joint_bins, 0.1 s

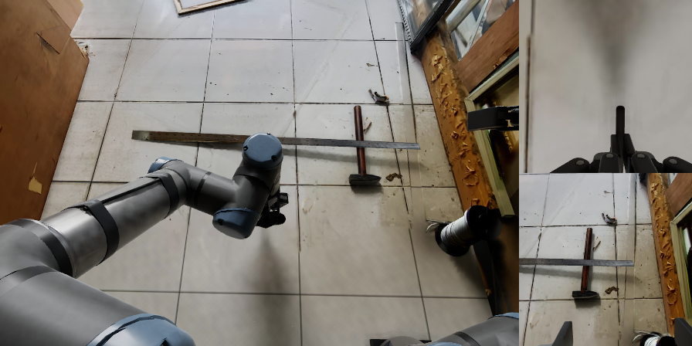R joints -71 -54 -112 -77 80 16, 378 -362 434, 49 -1 -87, 1 -100 1, 88. L joints -111 -100 -126 -44 90 154, 368 23 49, 0 0 -100, -9 100 0, 7. Camera 41 18 892, 46 1 -89, 2 -100 -1

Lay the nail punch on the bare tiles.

128 128 128 128 128 128 255 128 128 128 128 128 128 0
